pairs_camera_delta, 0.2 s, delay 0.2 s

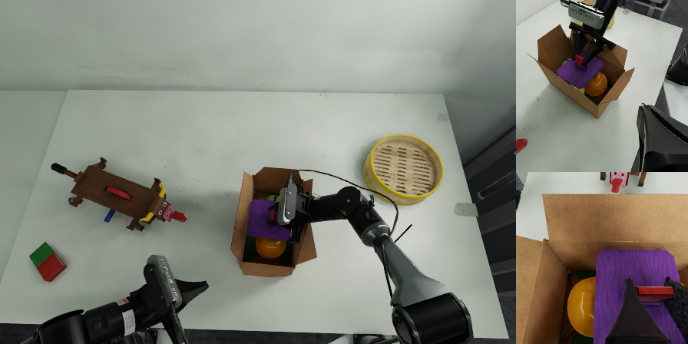R 40 112 819, -73 20 65, 12 -90 41, 30. L -107 216 597, 71 -7 70, 47 78 -40, 0. Camera 943, -2 -43 -91

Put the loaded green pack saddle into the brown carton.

R: position x=-1 y=+7 z=-2 rotation rx=+0.4 ry=-5.4 rz=-12.5 grip=-30
